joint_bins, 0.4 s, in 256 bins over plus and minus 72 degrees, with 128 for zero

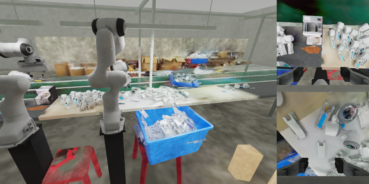R joints 9 -2 -31 -153 -37 143 -8, 357 -471 142, -16 -30 -94, 89 -46 -1, 54. L joints 0 -38 1 -158 -1 120 44, 336 298 314, 1 -2 -100, 3 -100 2, 78. Camera -804 -339 559, 91 -19 -37, -20 -98 0

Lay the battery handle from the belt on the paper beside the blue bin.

131 122 131 130 131 119 129 181 128 128 128 128 128 128 128 254
